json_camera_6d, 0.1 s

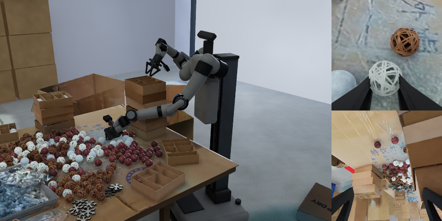R -110 -242 2076, -51 86 9, 34 30 -89, 90. L -343 165 1922, -46 50 74, 74 -24 63, 31. Camera 833, 0 -94 -34
{"right": {"position": [-0.110, -0.242, 2.076], "rotation": [0.791, 0.423, 0.443, 0.341, 0.297, -0.892], "gripper": 0.090}, "left": {"position": [-0.343, 0.165, 1.922], "rotation": [-0.489, -0.834, 0.255, 0.740, -0.242, 0.628], "gripper": 0.031}}

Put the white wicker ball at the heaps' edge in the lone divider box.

{"right": {"position": [-0.109, -0.241, 2.077], "rotation": [0.791, 0.423, 0.442, 0.341, 0.297, -0.892], "gripper": 0.089}, "left": {"position": [-0.344, 0.163, 1.922], "rotation": [-0.486, -0.835, 0.257, 0.745, -0.242, 0.622], "gripper": 0.022}}
